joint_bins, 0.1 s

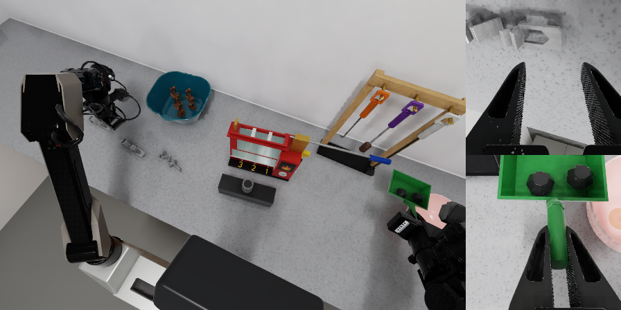R joints -5 93 -39 -27 -1 0, 408 -365 163, 80 -5 -59, -7 -100 0, 13. L joints 30 129 -94 44 15 37, 333 601 63, -6 38 -92, -14 -92 -37, 42. Camera 128 4 727, 38 18 -91, 42 -91 0

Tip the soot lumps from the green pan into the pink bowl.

120 128 123 133 134 126 0 128 126 132 124 129 143 107
